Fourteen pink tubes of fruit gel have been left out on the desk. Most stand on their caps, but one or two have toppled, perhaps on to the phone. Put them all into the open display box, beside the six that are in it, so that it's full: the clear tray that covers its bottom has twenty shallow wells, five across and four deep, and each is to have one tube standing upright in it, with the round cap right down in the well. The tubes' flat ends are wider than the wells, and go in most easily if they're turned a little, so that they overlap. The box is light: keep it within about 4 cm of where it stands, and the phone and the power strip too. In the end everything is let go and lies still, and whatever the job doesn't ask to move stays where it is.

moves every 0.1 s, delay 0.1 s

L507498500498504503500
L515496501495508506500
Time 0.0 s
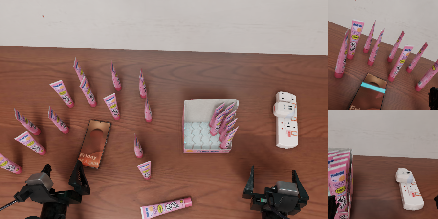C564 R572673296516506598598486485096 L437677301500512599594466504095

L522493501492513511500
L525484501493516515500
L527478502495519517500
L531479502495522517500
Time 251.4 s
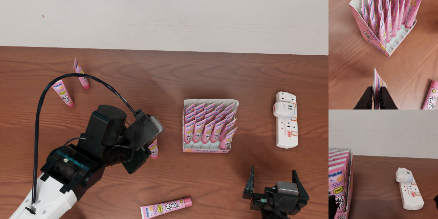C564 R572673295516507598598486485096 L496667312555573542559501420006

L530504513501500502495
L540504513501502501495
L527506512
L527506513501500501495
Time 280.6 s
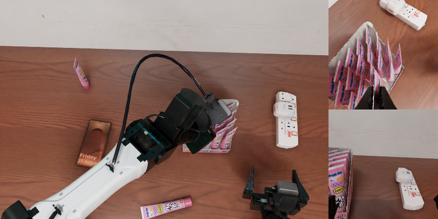C564 R572673295516507598598486485096 L532665324560568543553507415005

L499527500497498504496
L499524500498498504496
L499523500498498504496
L499522500498498504496
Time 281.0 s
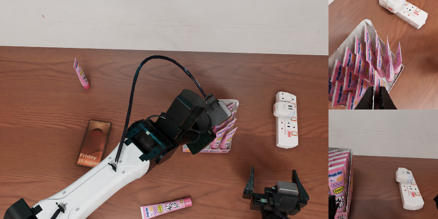C564 R572673295516507598598486485096 L533667324559569542553506415005

L499522501498498504496
L498522501498497504496
L498522501498497504496
L498522501498498504496
L499522501498498504496
L499522501498498504496
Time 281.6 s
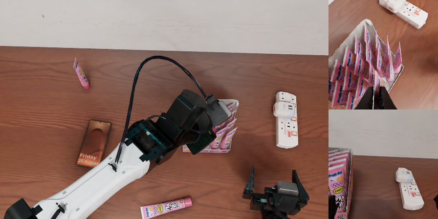C564 R572673295516507598598486485096 L533667324559569542553507415005

L499522501498498504496
L499522501498498504496
L499522501498498504496
L498519500498498503496
L498512500
L499504500
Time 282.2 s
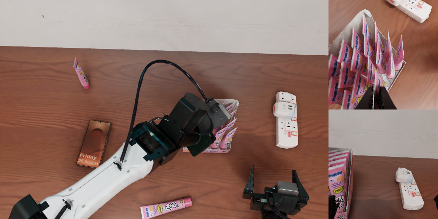C564 R572673295516507598598486485096 L532672324557571542554507416005

hold
hold
hold
L502502501
L504504502
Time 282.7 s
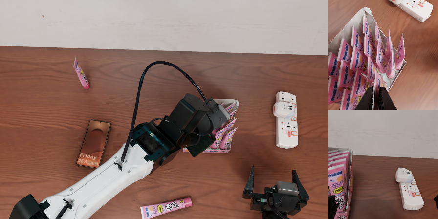C564 R572673295516507598598486485096 L532672324556571542554507416005

L505505502
L505506502
L505506502500501500496
L505504503
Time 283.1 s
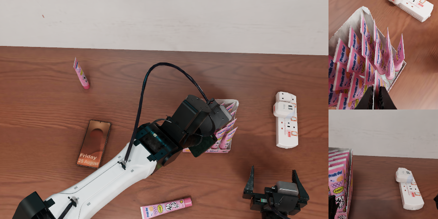C564 R572673295516507598598486485096 L534674324556571542554507416005

L504506502
L504507502
L504506501
L502509501499501502496
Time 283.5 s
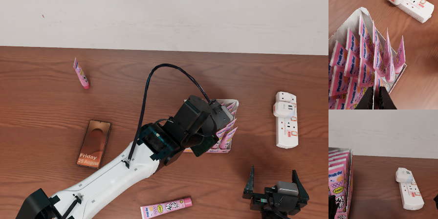C564 R572673295516507598598486485096 L535676325557571542554507416005

L502510501
L502509501
L502507501499501501496
L502507501
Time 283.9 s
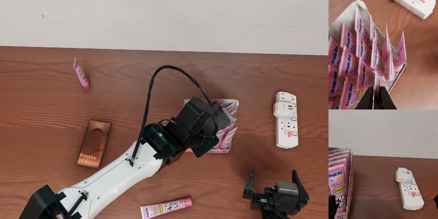C564 R572673295516507598598486485096 L536679325556572541554507416005

L502507501499501501496
L502508501
L502509501499501502496
L502508501
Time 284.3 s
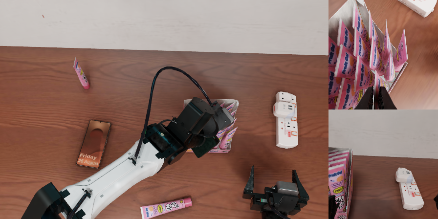C564 R572673295516507598598486485096 L536681325555573541554506416005

L502508501499501501496
L502507502
L502506502499501501496
L502508501
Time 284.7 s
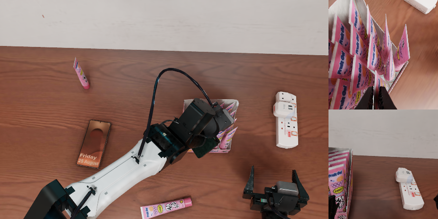C564 R572673295516507598598486485096 L536684326554574540553506416005

L502509501
L501507501499501501496
L501507501
L501509501498501502496
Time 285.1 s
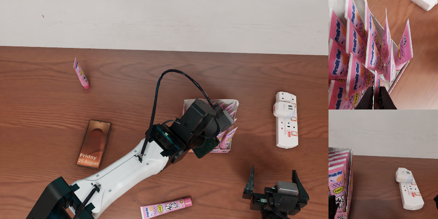C564 R572673295516507598598486485096 L537686326553575539553506416005

L501509500
L501511500
L501514500497501503496
L500516500497500503496
L500519500497500503496
L500500500500500500496
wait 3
L500501500500500500516
L500501500500500500516
L500501500500500500512
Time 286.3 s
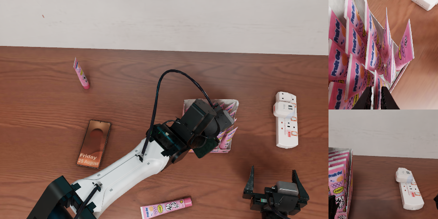C564 R572673295516507598598486485096 L537687326554575539553506416014

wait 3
L496493497
L492485494
L487473491500499500500
L483459489501498499500
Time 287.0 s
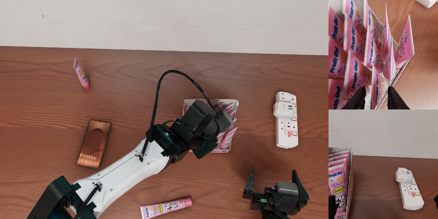C564 R572673295516507598598486485096 L536688325552577538553505416020

L474445496504493497500
L467440504505488495500
L461454514505487496514
L455469523504486497514
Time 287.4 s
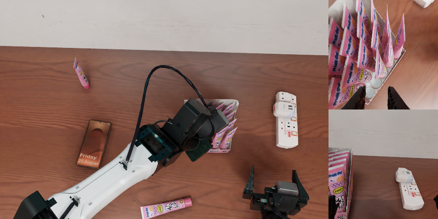C564 R572673295516507598598486485096 L530677322551576540557505418023

L452482526503487498507
L465489516501492499500
L467487515502493498500
L465484517503492498500
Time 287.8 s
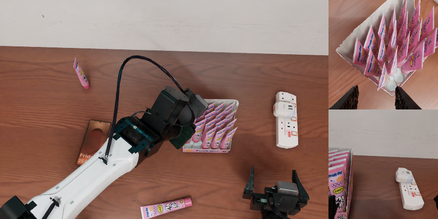C564 R572673295516507598598486485096 L518674330545575547567506426033

L458483521503491497500
L470482515503494497500
L471482514504495497500
L469482516504495497500
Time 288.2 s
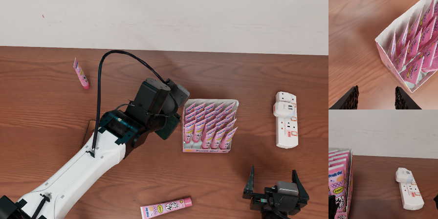C564 R572673295516507598598486485096 L507674337540576552574506433033

L461482521504493497500
L471482514504495497500
L473482514504496497500
L470482515504496497500
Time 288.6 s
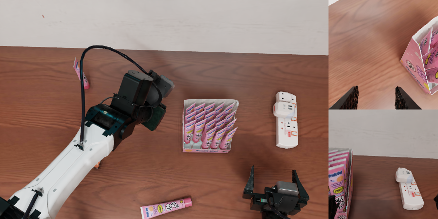C564 R572673295516507598598486485096 L497674343536575555580506440033

L461482521504494497500
L472482515505496498500
L475482516505496498500
L472482518505496498500
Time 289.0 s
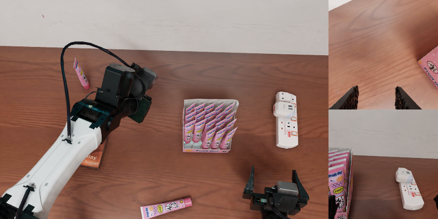C564 R572673295516507598598486485096 L487674348532575558584505447033

L462482524504493498500
L473483520504496498500
L475483521505496498500
L473486522504496498500
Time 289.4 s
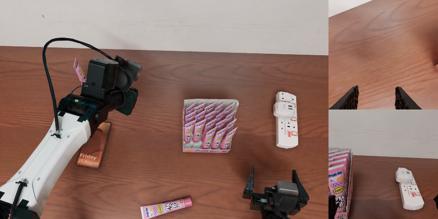C564 R572673295516507598598486485096 L478673353527574562589506454033

L464485528504494498500
L473484522504496498500
L474484521504496498500
L472484523504496498500
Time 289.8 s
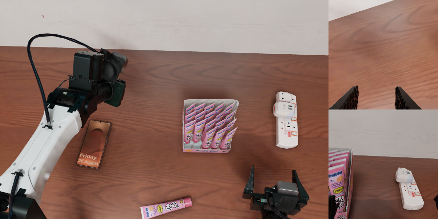C564 R572673295516507598598486485096 L468673360523573564592505461033

L463484528504494499500
L472486520504496499500
L473487519503496499500
L470486521503495499500
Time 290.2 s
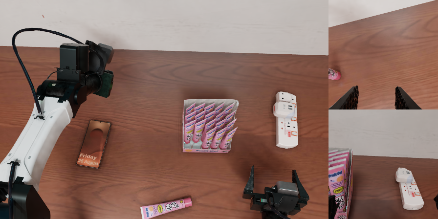C564 R572673295516507598598486485096 L459672366519572567595505468033

L461486526503493499500
L470489518502495499500
L471489518503495499500
L469488520503494499500
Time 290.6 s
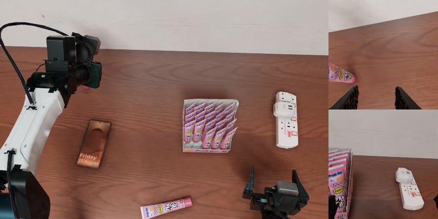C564 R572673295516507598598486485096 L450671373514571569597505475033

L460487524503492498500
L468488517502494498500
L470493516501494498500
L472496517501494498500
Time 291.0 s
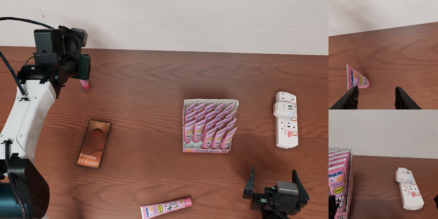C564 R572673295516507598598486485096 L440671379509570570598505482033

L473497517501495499500
L478505511499496499500
L484506508499497499500
L488506506
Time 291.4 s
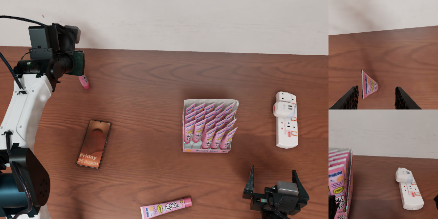C564 R572673295516507598598486485096 L435675383506572569599504487033

L488504506500498499500
L488500505
L488500505500498499500
L489499506
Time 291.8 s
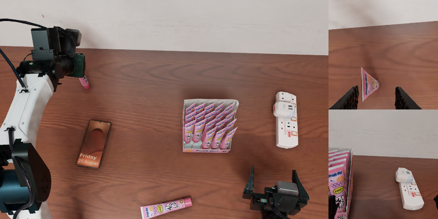C564 R572673295516507598598486485096 L434679384506574567599504487033

L489499506
L489498506501498499500
L489498506
L490497506
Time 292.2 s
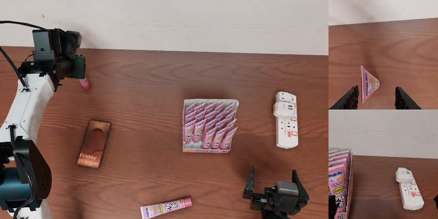C564 R572673295516507598598486485096 L433682384506575566599503488033

L490494506
L490492505
L491492505
L491492505
L491492505
L491492505
L491492505
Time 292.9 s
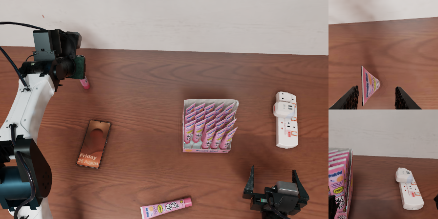C564 R572673295516507598598486485096 L433683384506575566599503488033

L493492505
L496493503
L500495502
L501497501
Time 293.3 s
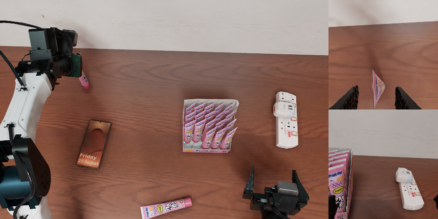C564 R572673295516507598598486485096 L430682385505574567599503490033

L501497501
L501497501
L501497501
L501497501
L501497501
L501498501
L501498501
L501498500
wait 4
L499504503
L497510506
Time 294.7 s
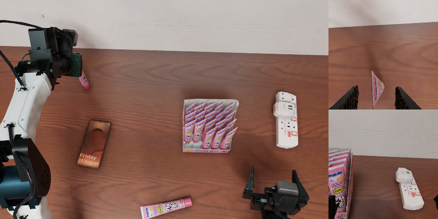C564 R572673295516507598598486485096 L431681386505574567599503489033

L496517507
L497522504497500500500
L499520501496500500500
L500517500497500500500
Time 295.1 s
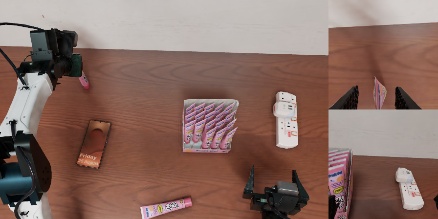C564 R572673295516507598598486485096 L429686388505574567599502490033

L500509500
L500504500
L500503500
L500504500
L500504500499500500467
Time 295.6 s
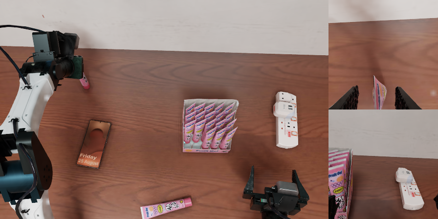C564 R572673295516507598598486485096 L429688388505575566599502490033

L500503500499500500467
L500503500499500500489
L501506498498500500495
L501505498499500500495
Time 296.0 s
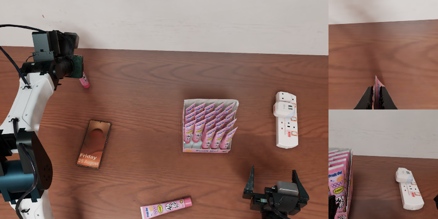C564 R572673295516507598598486485096 L429688388505575566599502490006

L501503498499500500495
L501495497
L501486497
L506471494
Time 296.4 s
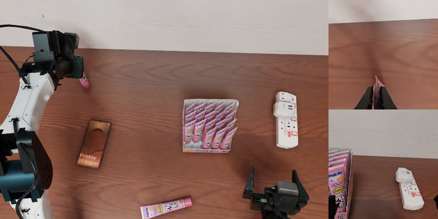C564 R572673295516507598598486485096 L429688388505575565599502490005

L510459493
L512458492
L513456492503500501495
L511460494505500502495
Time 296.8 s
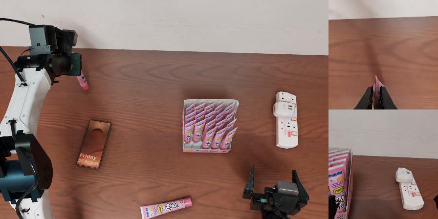C564 R572673295516507598598486485096 L430683386506578562600500491005

L510463497506501502495
L508469497505501502495
L507473497504500502495
L507474496504500502495
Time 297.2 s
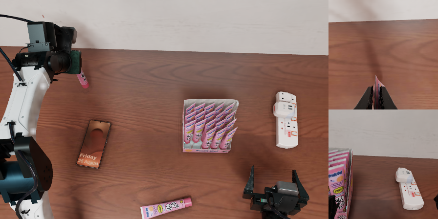C564 R572673295516507598598486485096 L431680385506578563600500491005

L507475497504500502495
L507475497504501502495
L507475497504501502495
L507475497504501502495
L507475497504501502495
L507475497504501502495
L506476497504500502495
